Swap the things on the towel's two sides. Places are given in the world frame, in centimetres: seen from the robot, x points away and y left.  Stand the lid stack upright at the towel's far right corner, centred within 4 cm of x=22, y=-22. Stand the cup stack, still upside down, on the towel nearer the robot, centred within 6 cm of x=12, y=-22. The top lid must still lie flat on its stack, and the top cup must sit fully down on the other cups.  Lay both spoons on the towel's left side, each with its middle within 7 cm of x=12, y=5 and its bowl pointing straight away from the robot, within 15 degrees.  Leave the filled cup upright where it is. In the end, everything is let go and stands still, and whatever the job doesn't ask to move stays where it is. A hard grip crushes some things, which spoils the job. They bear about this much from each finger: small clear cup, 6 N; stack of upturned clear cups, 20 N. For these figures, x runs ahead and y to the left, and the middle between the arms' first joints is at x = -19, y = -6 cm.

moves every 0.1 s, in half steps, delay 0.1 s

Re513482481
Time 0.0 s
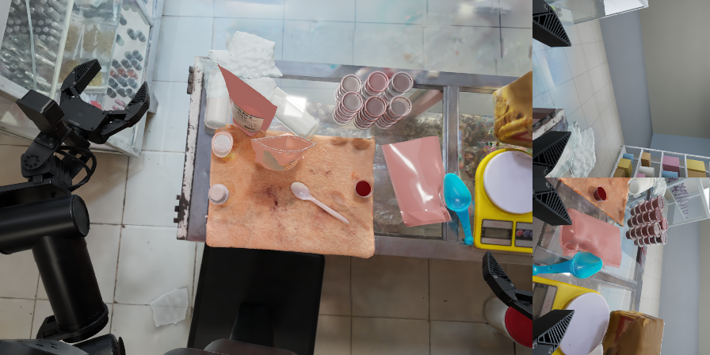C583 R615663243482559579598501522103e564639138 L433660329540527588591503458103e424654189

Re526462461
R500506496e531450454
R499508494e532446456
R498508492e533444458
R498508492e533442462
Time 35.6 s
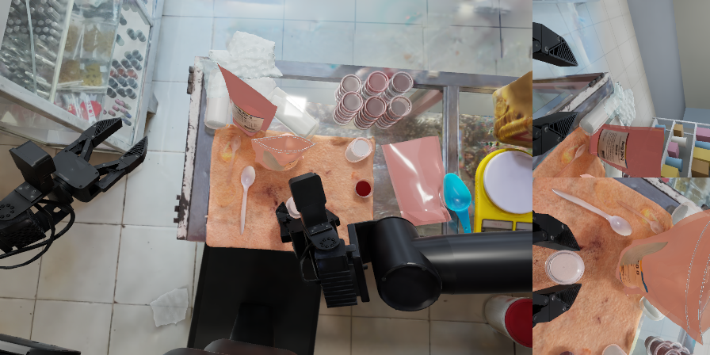C583 R520681259488590541596500528045e610597228 L435665297550547572582500443062e373564233

R609514477500514500500
R595512481500512500500
R586510485499512498500
R557522495499508498500
R536536505e506510466
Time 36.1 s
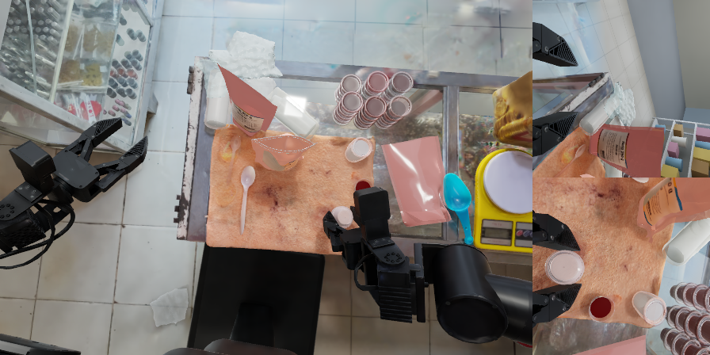C583 R543685254492590542598500519045e624592203 L435665297550547572582500443062e373564233

R520540506e501518484
R515536504
R507520501
R502506499
hold
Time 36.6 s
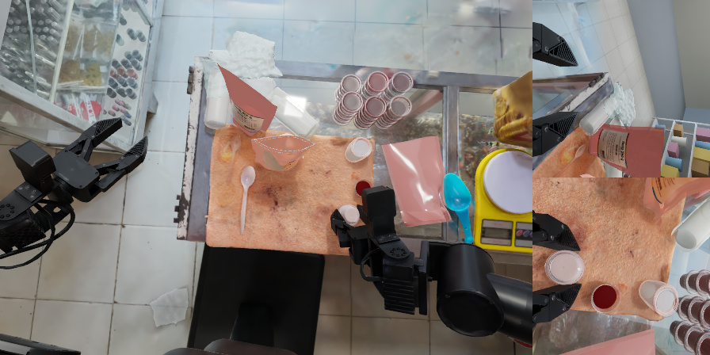C583 R548692255493591542598499518045e624595200 L435665297550547572582500443062e373564233

hold
R498502501501500502512
R498502501501500502512
R502502499500500500509
hold
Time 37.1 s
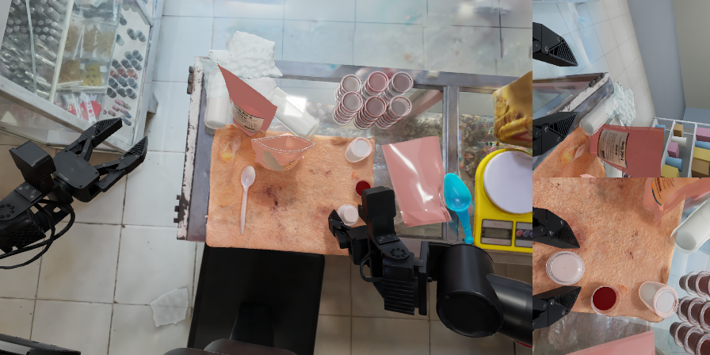C583 R547692255492590542598500518054e624595199 L435665297550547572582500443062e373564233

hold
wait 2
R502486495
R501470488
R501452484
R501442484
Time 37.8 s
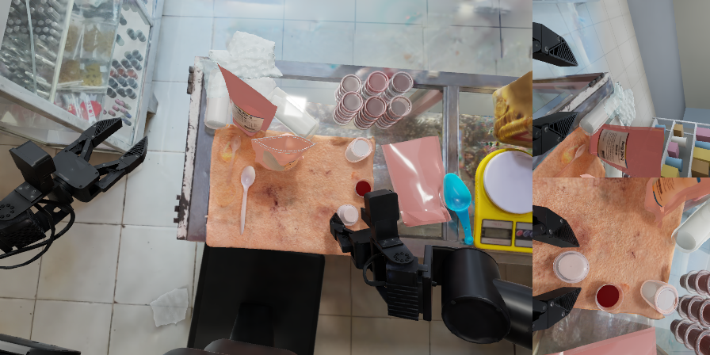C583 R548688253493591541598500518055e625593196 L435665297550547572582500443062e373564233

R503430479
R502424472
R500428473
R499438476
R500464487
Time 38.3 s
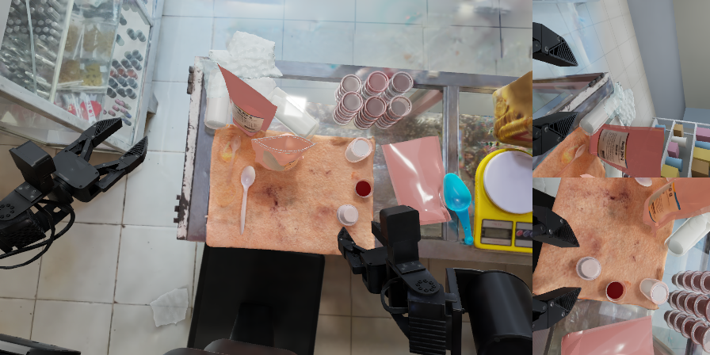C583 R549673245492591541598500518055e627587185 L435665297550547572582500443062e373564233

R500484500
R501496502
hold
hold
hold
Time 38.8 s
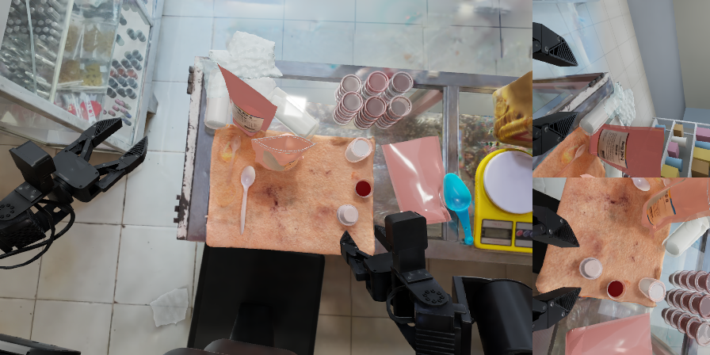C583 R549670244493591542598500517055e627586181 L435665297550547572582500443062e373564233

hold
hold
hold
hold
hold
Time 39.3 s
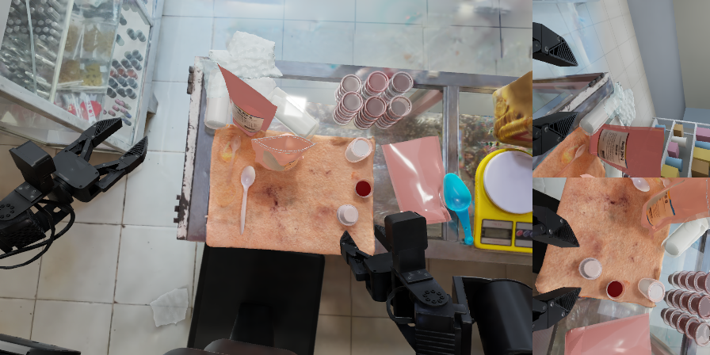C583 R549670244492590542598500518055e627586181 L435665297550547572582500443062e373564233

hold
hold
hold
hold
hold
